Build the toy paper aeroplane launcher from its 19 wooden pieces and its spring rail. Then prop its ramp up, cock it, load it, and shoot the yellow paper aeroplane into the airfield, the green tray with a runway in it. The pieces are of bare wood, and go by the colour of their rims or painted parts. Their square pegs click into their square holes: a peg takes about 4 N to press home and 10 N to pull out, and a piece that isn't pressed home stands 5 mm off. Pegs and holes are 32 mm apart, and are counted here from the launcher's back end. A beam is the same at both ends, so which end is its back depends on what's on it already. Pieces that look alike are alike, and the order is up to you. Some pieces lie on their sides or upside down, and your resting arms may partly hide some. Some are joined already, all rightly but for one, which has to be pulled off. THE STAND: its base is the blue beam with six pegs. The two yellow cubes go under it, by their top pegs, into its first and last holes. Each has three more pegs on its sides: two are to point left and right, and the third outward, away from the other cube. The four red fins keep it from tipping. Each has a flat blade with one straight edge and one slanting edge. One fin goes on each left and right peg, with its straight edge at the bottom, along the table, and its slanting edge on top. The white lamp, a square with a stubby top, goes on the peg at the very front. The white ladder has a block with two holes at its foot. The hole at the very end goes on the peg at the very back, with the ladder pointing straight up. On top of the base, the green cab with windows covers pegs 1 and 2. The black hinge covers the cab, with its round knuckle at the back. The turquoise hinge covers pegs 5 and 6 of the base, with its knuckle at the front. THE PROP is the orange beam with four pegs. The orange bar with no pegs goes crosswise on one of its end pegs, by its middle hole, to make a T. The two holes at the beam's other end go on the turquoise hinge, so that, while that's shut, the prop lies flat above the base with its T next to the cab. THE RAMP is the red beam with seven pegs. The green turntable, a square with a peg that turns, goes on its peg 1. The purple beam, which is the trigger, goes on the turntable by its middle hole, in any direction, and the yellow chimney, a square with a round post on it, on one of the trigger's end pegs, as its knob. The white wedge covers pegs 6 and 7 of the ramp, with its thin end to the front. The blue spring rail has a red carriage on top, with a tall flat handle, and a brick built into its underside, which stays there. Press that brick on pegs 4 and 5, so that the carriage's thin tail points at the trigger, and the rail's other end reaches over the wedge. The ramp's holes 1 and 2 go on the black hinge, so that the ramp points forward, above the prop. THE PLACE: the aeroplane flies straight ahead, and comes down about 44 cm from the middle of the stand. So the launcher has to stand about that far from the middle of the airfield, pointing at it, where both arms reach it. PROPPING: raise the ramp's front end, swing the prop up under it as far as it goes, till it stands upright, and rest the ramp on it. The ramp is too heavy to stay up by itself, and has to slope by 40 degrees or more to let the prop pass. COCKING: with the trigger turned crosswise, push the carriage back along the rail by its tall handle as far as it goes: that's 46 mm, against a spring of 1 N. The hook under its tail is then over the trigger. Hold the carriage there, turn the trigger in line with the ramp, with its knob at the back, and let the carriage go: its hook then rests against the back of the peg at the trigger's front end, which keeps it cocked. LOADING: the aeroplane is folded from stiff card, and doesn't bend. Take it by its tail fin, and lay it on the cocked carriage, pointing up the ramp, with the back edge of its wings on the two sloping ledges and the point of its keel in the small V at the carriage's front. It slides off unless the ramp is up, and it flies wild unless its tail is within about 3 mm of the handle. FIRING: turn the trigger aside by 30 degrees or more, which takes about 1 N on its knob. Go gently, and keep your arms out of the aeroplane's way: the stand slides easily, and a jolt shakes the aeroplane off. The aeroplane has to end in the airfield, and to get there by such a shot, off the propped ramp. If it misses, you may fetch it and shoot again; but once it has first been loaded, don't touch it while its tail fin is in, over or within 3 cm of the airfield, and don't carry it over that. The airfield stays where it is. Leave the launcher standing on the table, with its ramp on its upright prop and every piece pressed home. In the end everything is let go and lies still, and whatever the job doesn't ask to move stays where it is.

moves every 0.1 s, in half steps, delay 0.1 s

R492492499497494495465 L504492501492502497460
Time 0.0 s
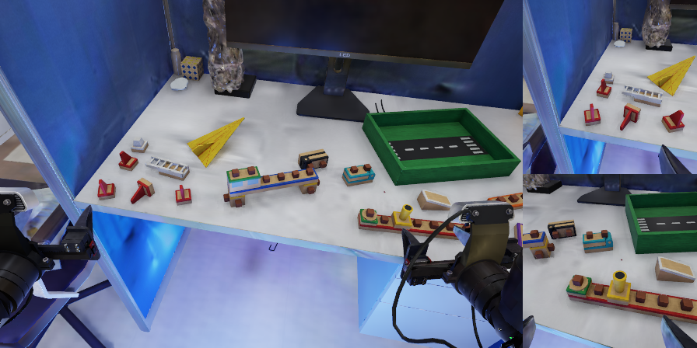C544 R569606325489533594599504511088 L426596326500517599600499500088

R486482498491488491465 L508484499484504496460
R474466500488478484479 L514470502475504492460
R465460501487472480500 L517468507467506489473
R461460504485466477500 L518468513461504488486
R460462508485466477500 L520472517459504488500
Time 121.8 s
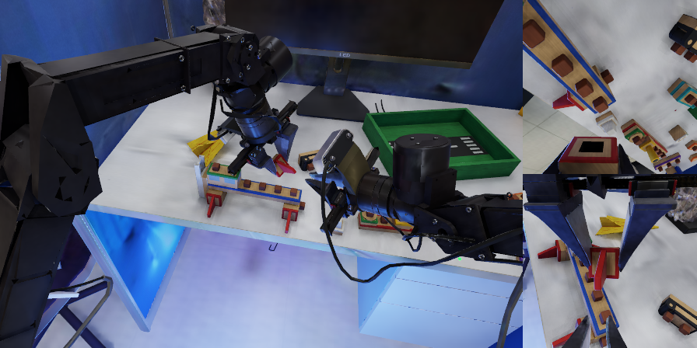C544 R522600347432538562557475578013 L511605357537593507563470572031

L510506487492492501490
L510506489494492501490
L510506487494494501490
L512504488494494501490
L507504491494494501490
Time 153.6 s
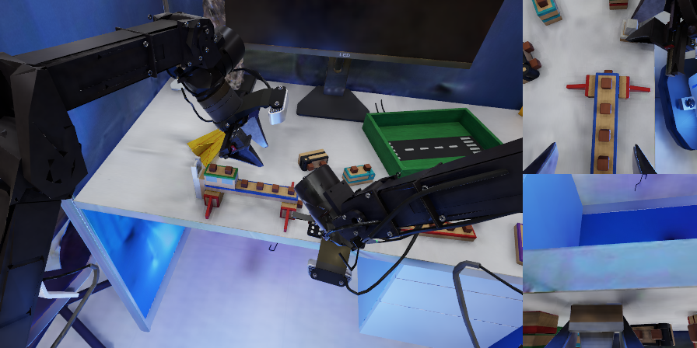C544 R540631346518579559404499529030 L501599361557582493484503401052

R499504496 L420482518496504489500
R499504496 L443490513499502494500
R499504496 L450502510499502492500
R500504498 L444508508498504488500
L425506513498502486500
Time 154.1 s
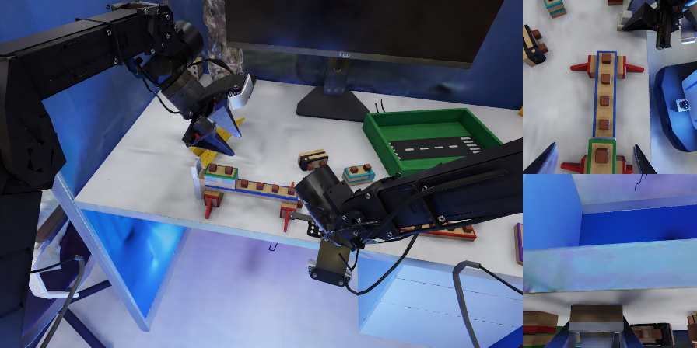C544 R540631346518579559404499529030 L488597364564576488482500402052

L441502515501500492500
L448510510502502490500
L446520506500504486500
L430528509498500484500
L446520512500498490500
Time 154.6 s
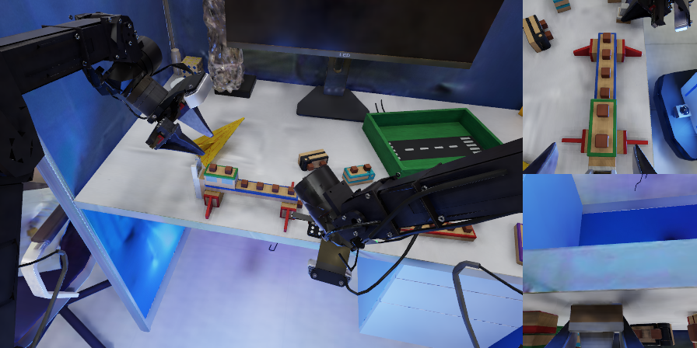C544 R540631346518579559404500529030 L474599367573568488483501401052

L465534507501502492500
L475554502501504492500
L465570507499502492500
L472568510
L487556504502502500500
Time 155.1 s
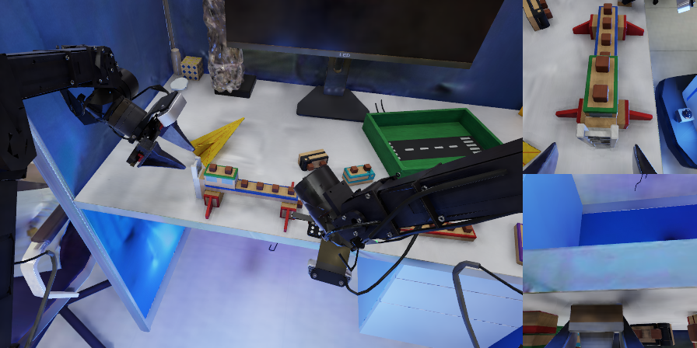C544 R540631346518579559404500529030 L465610368578561487484500401052

L498546502
L500540500500504502500
L496536499
L496522499
L500514500
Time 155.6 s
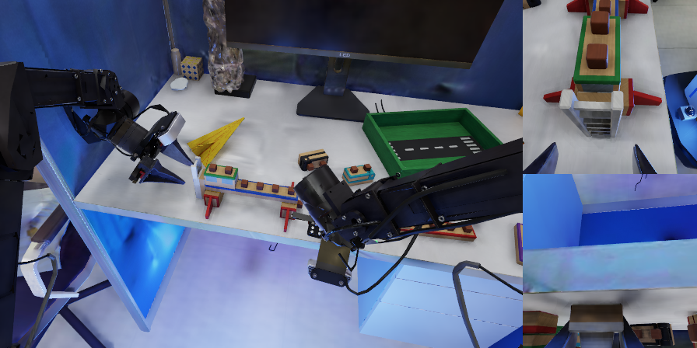C544 R540631346518579559404500529030 L464620368578560486483500402052

L502514500
L504516499
L504518499
L504518499
L504518499
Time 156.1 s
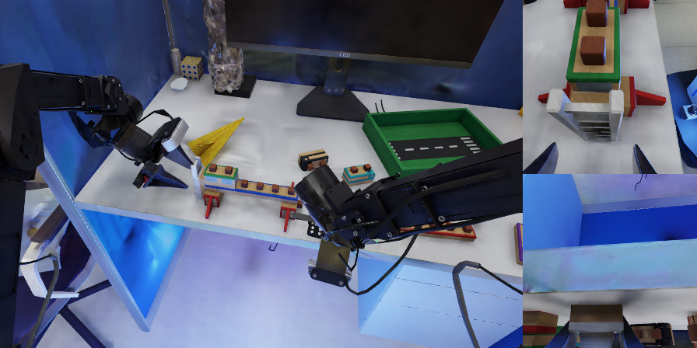C544 R540631346518579559404500529030 L465623368578561486482501402052

L502512498
L500508500
L498504502
L496502501
L496502499
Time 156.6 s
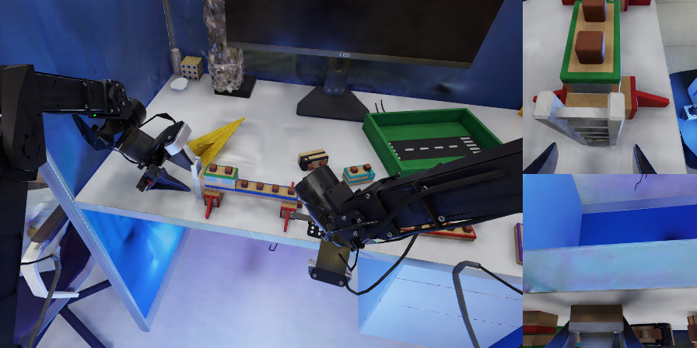C544 R540631346518579559404500529030 L466625368578561486482501402052

L496502499
L496502499
L496502499
L496502499
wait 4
R500476498 L514512498
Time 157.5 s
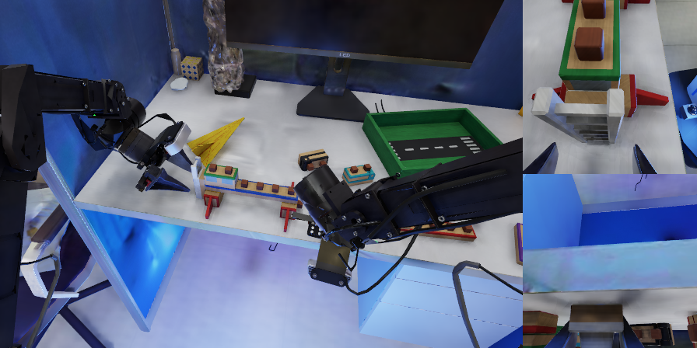C544 R540631346518579559404500529030 L466625368578561486482501402052

R500450500 L529522494
R500428502497504506490 L539526494
R500418510498510512490 L539526496
R501448508491516519490 L522516499
R501478506486522526490 L510506502
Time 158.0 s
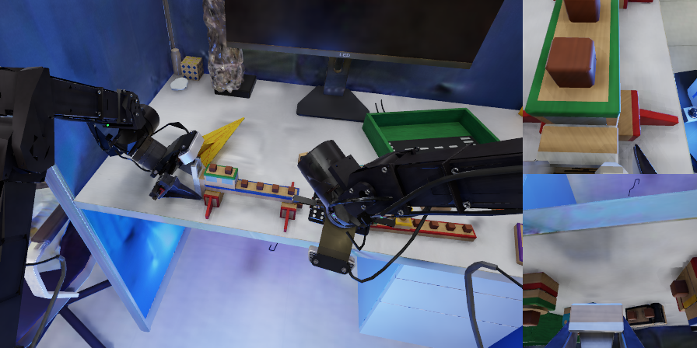C544 R538621346513583554405495531030 L472630366577562485482500402052

R499494506483524530490
R496498510485524530490
R493496509485524530490 L502500500500502498460
R493496509483526530490 L502500500500502498460
R493496509483526530490 L502500500500500498461
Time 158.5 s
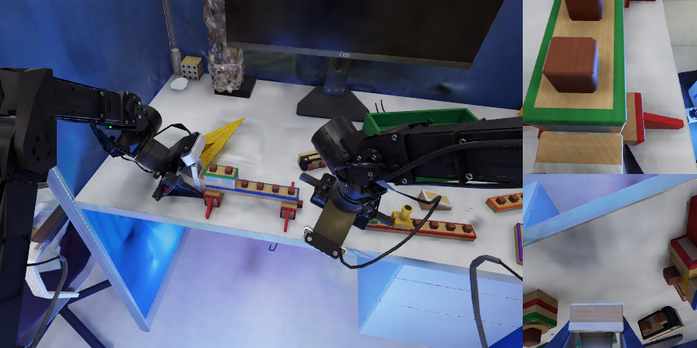C544 R538621346501592540415480548030 L473630366577562486482500402035

R493496509483526530490 L502498500500500498470
R493496509483526530490 L502498500500500498470
R493494509481526529490 L502498498500500498470
R493494509481528529490
R493494509482528528490
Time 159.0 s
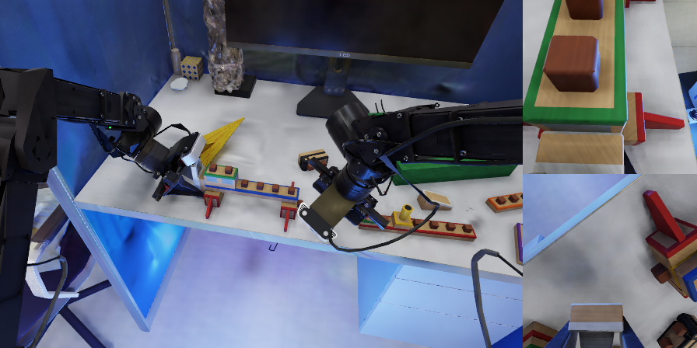C544 R536623348485596525432472568030 L473630366578561486482500402031

R492496511482526528490
R492494511482526528490
R492494511479528529490
R492492511479528529490
R494494513480526527490
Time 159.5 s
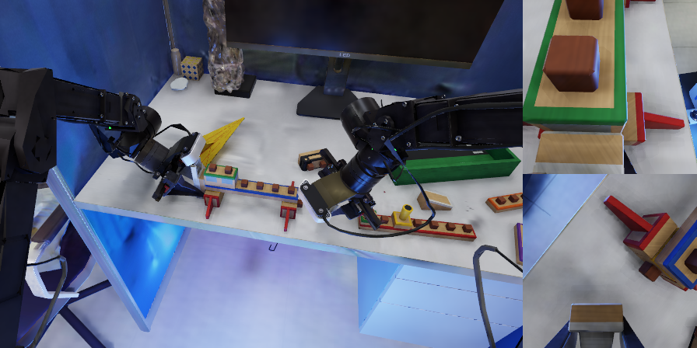C544 R534624349468594514454472585030 L473630366578561486482500402031

R494494513480526527490
R494492513480526527490
R496492516477526529490
R495490517477526529490
R496490516477526529490
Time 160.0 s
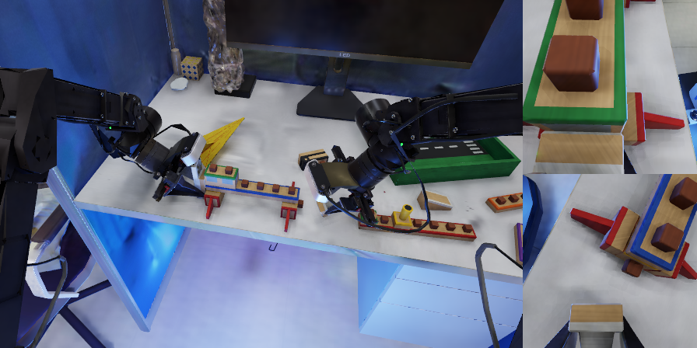C544 R533625352451587505478482596030 L473630366578561486482500402031

R498488516478526527490
R497486518478526527490
R491490519480524527490
R487494520482522526490
R481496517489514517490
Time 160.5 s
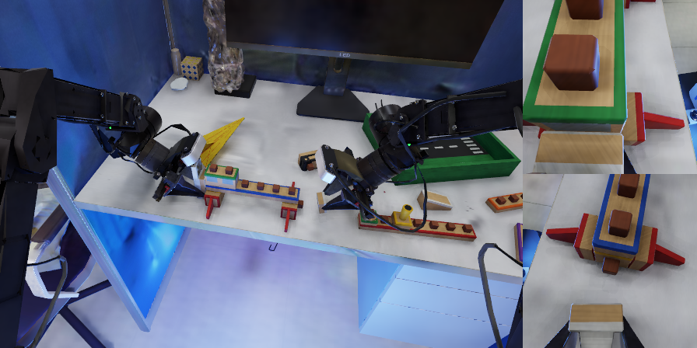C544 R533626355435576501500498600030 L473630366578561486482500402031

R481494515499506508490
R482494511
R484496512
R484498510
R484498510
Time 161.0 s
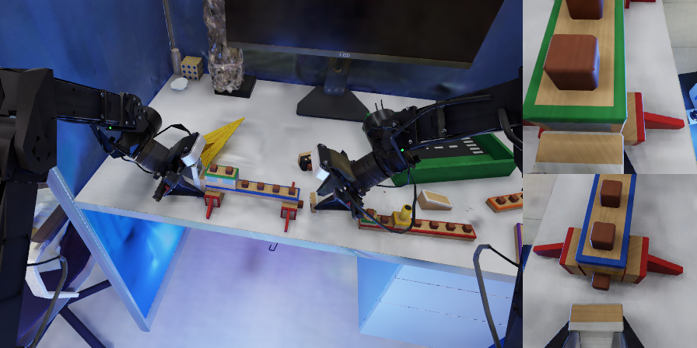C544 R529628356431573501503502600030 L473630366578561486482500402031

R488496510
R495494507
R497490508
R497490508
R497490508
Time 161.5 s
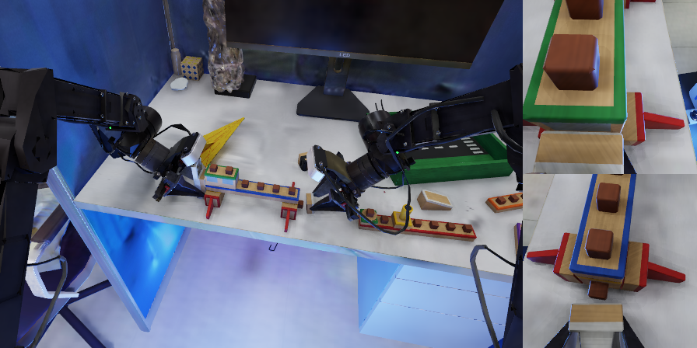C544 R528629356431572501503502600030 L473630366578561486482500402031

R499490508
R499490506
R499494504
R499494504
R500494502
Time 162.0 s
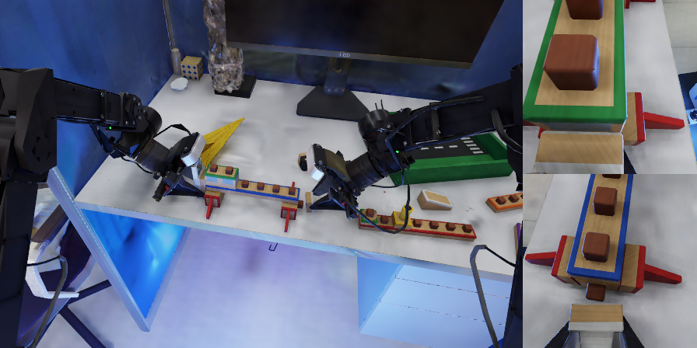C544 R528629357431572502504501600030 L473630366578561486482500402031

hold
hold
hold
hold
R496504497494498497490 L498504500500500502490
R492506497491496495490 L496508499499500504490
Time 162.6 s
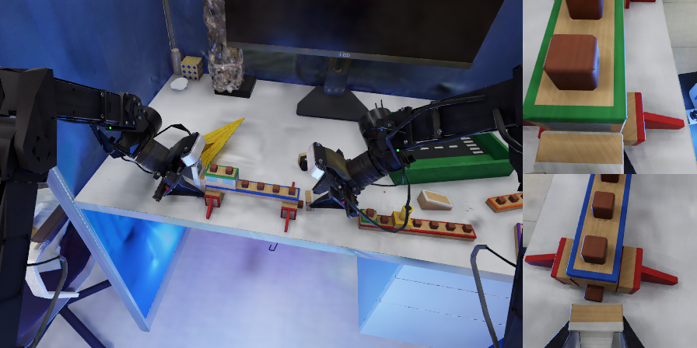C544 R527628357431572502504501600030 L473630366578561486482500402031

R493510493491496495490 L496508499
R498516488493498495490 L496508499
R498516486494498497490 L496506501
R497518483 L498506502
R497520479494498499490 L497504504
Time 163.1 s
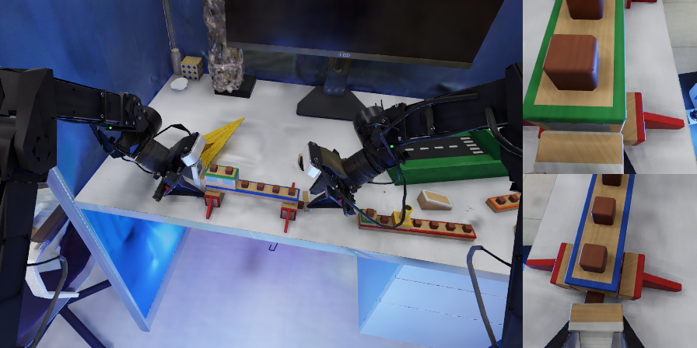C544 R526628357432574498502504600031 L473630366578561486482500402031

R497520477492500499490 L499504504502500500490
R498516475492502501490 L499502504
R500518472491506503490 L499502504
R498514475492510511490 L502502502
R497512483496514516490
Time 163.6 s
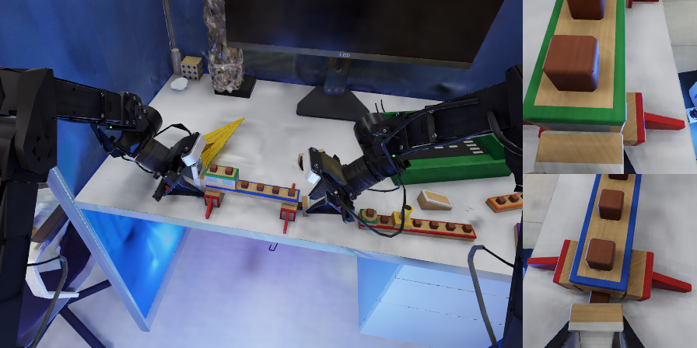C544 R526630355430571501505504600031 L473630366578561486482500402031

R495508491498514514490 L502502500
R494504497496510510490
R494502501499508508490
R493498505501506508490 L502504500
R493496509503506509490 L502504500500502500490
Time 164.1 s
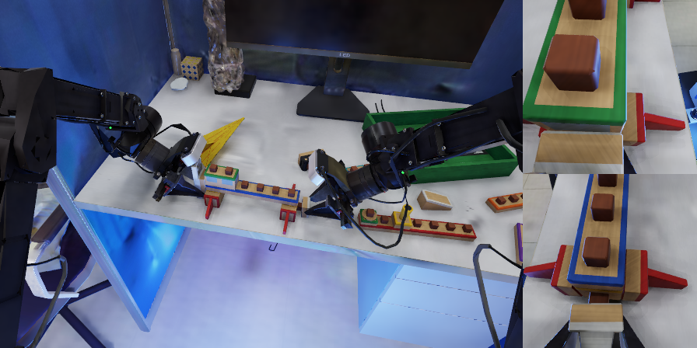C544 R525630355424565508513504599031 L473630366578561486482500402031

R493496509503504507490 L500504498
R493494505 L500504498
R494496501 L500504498
R494496501 L500504498
R494496501 L500504498
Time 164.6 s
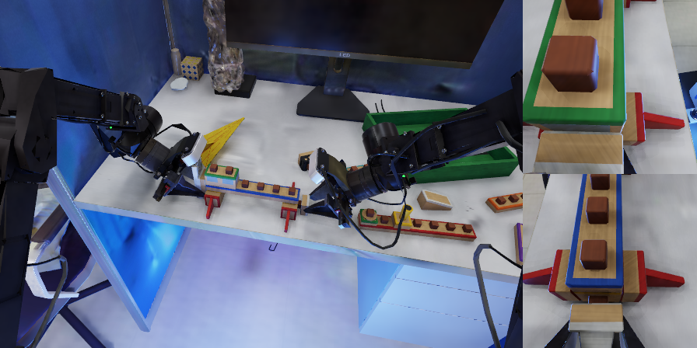C544 R525630356424564511516503599031 L473630366578561486482500402031

R494496501
R494496501 L500504498
R494496499
R496496499
R496496499
R496498499
R496498499
R496498499
R496498499
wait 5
R484490502503496505490 L509500493498502500490
R469484503505494509490 L518498491499504496490
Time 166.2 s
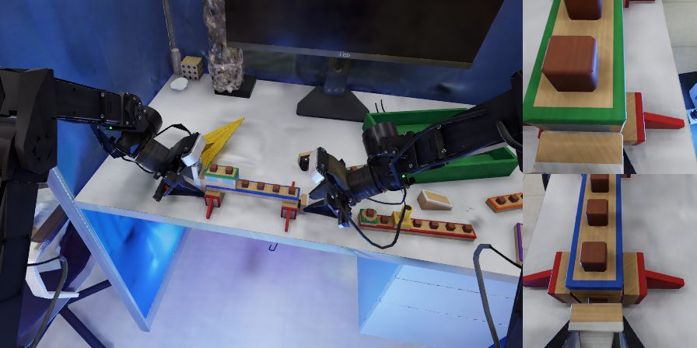C544 R525630356423563511516503599031 L473630366578561486482501402031

R459476502510490512490 L528494486497506493490
R453468501516488515490 L537490483498506490490
R460470498514488514490 L537488483496506489490
R460468498506488515490 L537488483496506489490
R462468498500488516490 L537488483496506489490
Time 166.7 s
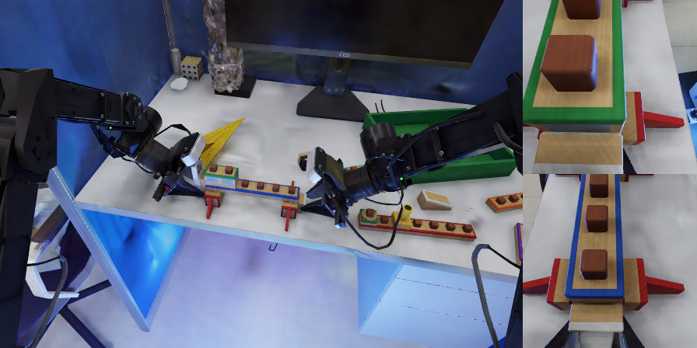C544 R523630357422562512517501599030 L473630366578561486482500402031

R468474497500488512490 L532492487497506491490
R472478496502490510490 L528494488499504492490
R477482494505492509490 L524496490499504494490
R483486493503494509490 L520498491
R487488494503496507490 L515500492498504498490
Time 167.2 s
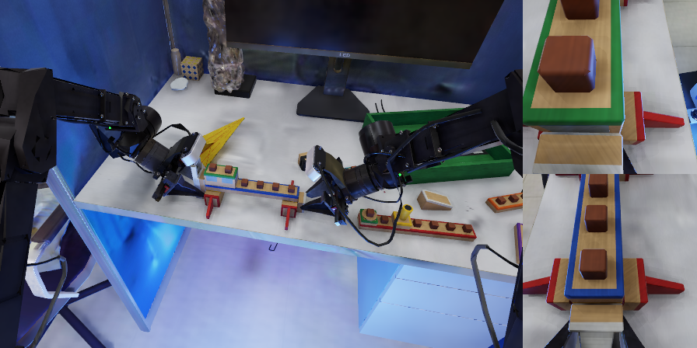C544 R523630357423562511516503599030 L473630366578561486482501402031

R491492495504496503490 L511500494498502500490
R491492495 L511502494
R491492495 L511502494
R491490495 L511502494
R491492495 L511502494
R491492495 L511502494
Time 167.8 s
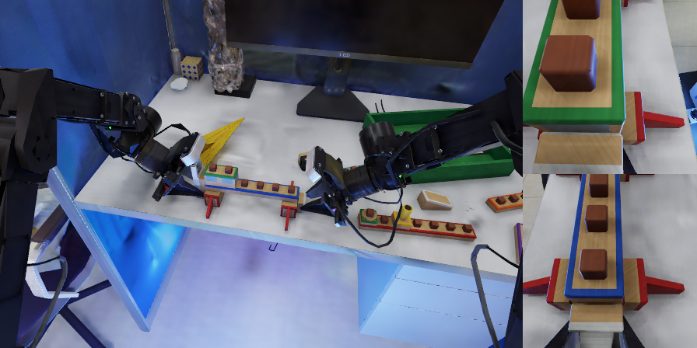C544 R523630357422562511516502599030 L473630366578561486482501402031

R491494495 L511502494
R492494497 L511502494
R492494497 L511502494
R492494497 L511502494
R492494497 L511502494
R492494497 L511502494
R492494497 L511502494
R492494497 L511502494
R492494497 L511502494
R492494497 L511502494
R499498496498500500490 L507500497
R505504495496502497490 L502500500500500500490
R505504497496502497523 L502500498500500500522
R505502497498500498523 L502500498500500500522
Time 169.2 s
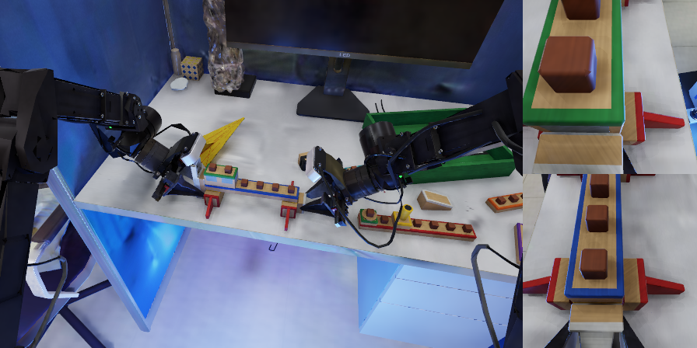C544 R523629357422562511516502599032 L473630366578561486482500402033

R506504499499502496519 L502498498500500500518
R514508504499504494500 L506486503501498494500
R514508504499504494500 L505484505501498492500
R516508504499504494500 L505484505501498494500
R514508504499504494500 L505484505501498494500
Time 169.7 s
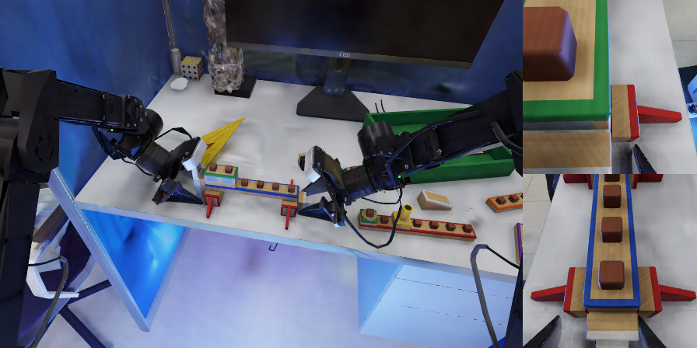C544 R522629356421560510515503599052 L472632365576563485480500402052

R526488502501504494500 L487470506499498494500
R538470502501504494500 L468456509499498494500
R546464519502502486500 L460438508500496498500
R549472536503500478500 L459430506
R549482538502498476500 L465432507503496505500
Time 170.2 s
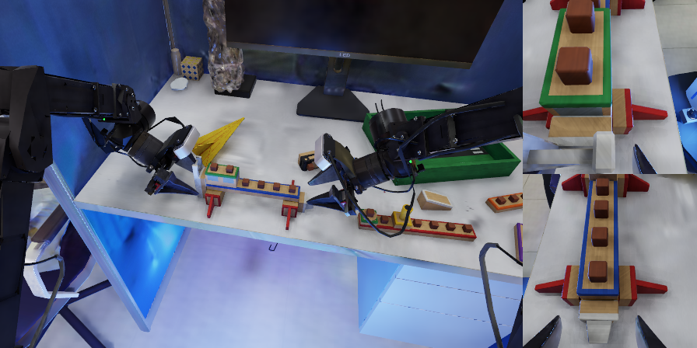C544 R527621359423562512515500599052 L469624367579560485481501402052

R549494538501496470500 L475434494505494509500
R552502540499496465500 L482432485508492515500
R549506536501496468500 L484440487508492515500
R555508535499492465500 L482470483511490522500
R565510538498488459500 L477496476512486528500
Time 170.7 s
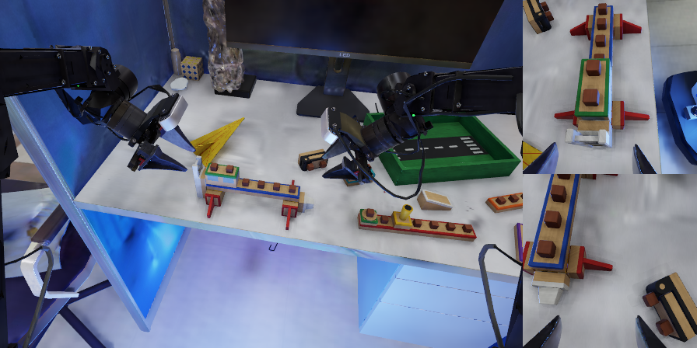C544 R535615371434574512509491599052 L466607365576565492485506401052

R574514532497484455500 L476502484514486526500
R580520520493482454500 L479502495513486522500
R579528510490480458500 L480508501508490515500
R573532501490480462500 L485506506504494511500
R557528495490486470500 L485504508503496507500
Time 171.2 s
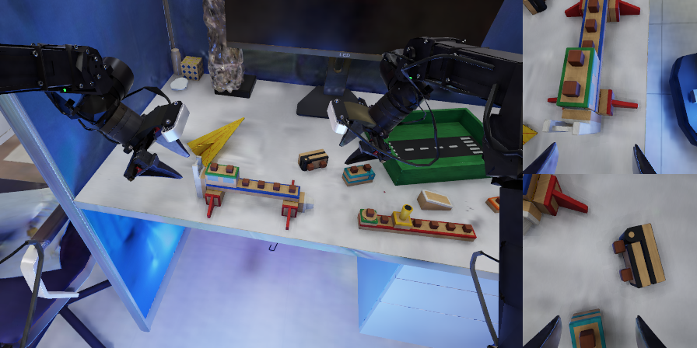C544 R548616380455589505492490599052 L465607360567574502490512401052

R552524494490488476500 L485504506501496506500
R546520493489488478500 L487502506501496506500
R544522491489488478500 L487502506501496506500
R542520488491490480500 L489502504
R534516489492496485500 L493500505
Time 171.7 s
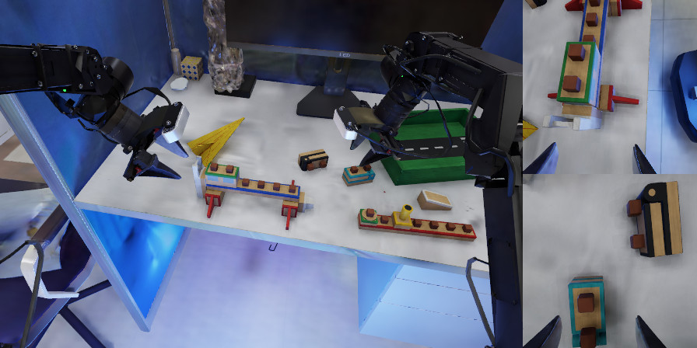C544 R555618381467594498480495598052 L464607360566575503490512401052

R526520490494498489500 L495500503
R522524491494498489500
R520528491494498489500
R520530491494498489500
R519526493496498489500
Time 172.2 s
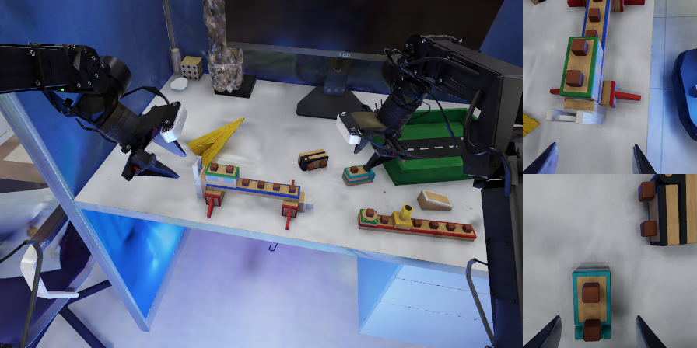C544 R557621380470595496477497597052 L463607361565576504491512401052

R517520493495500491500
R517514495495500491500
R517512493495502491500
R517512493495502491500
R517512493495502493500
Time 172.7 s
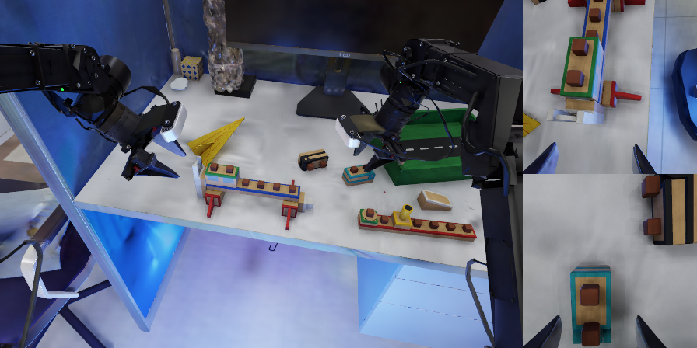C544 R558622380471596496476497597052 L463607361565576504491513401052

R513506494497500495500
R507506493
R505504497
R502502498
hold
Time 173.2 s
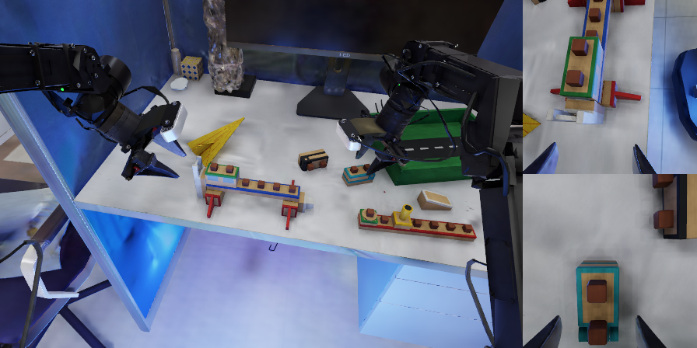C544 R559624379474596494476499597052 L463607361565576504491512401052

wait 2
R498514500
R496524499
R496526501
R497516504500502498500
R495514503
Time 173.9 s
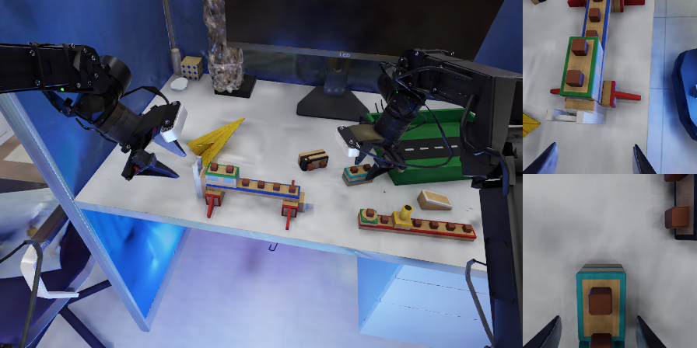C544 R559627379474596493476500597052 L463607361565576504491512401052

R493514503
R493516503
R494518501
R494518501
R494514501
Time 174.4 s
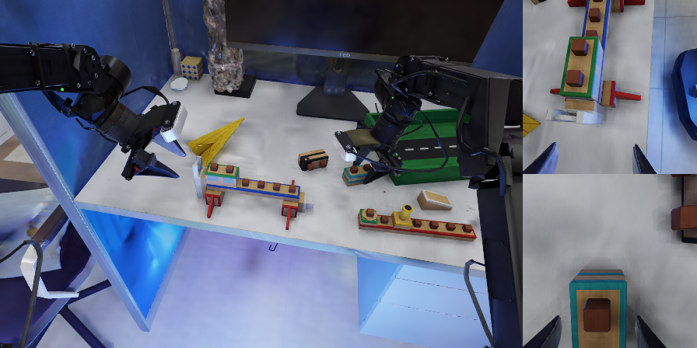C544 R558631379475597493476501597052 L463607361565576504491512401052

R496508501502500502460
R496504501502500502460
R495500503502500502461
R495500503502500500470
R498500502502500500470
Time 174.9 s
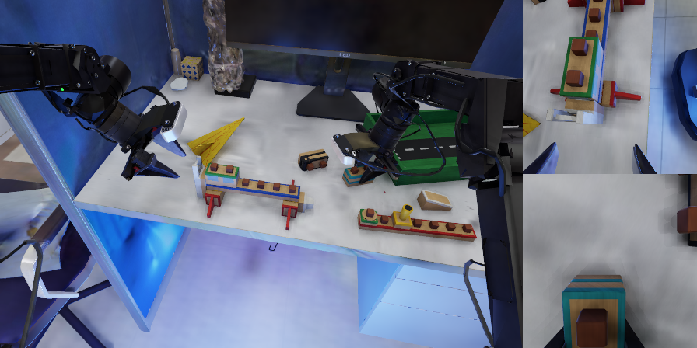C544 R558632378475596493476501597031 L463607361565576504491512401052

R497500504502500500469
R497500504
R498500502
hold
R497500504
hold
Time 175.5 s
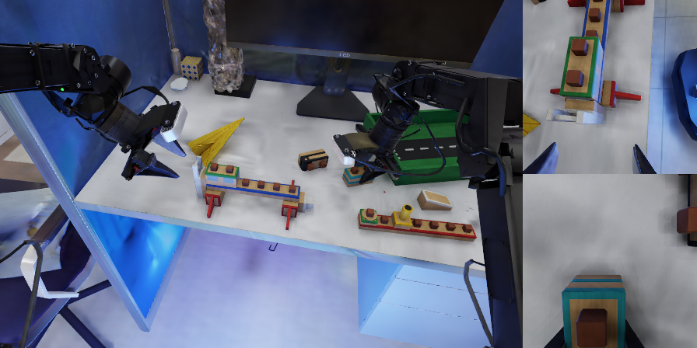C544 R558632378475596493476500597031 L463607361565576504491512401052

hold
hold
hold
hold
R500474498
R500446500
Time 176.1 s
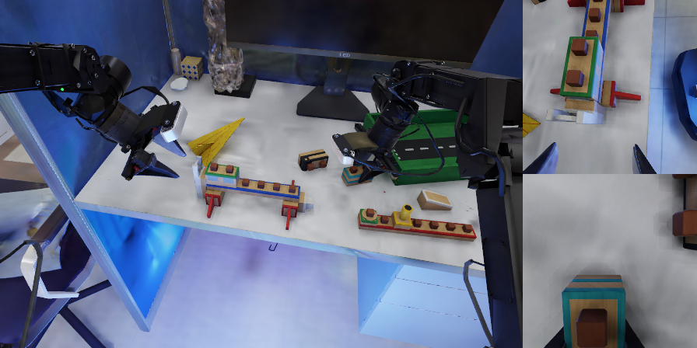C544 R557632379475597494476499597031 L463607361565576504491512401052

R491414493498504500490
R480396487496506499490
R453422479496512499490
R436456470496516499490
R428480471496520497490
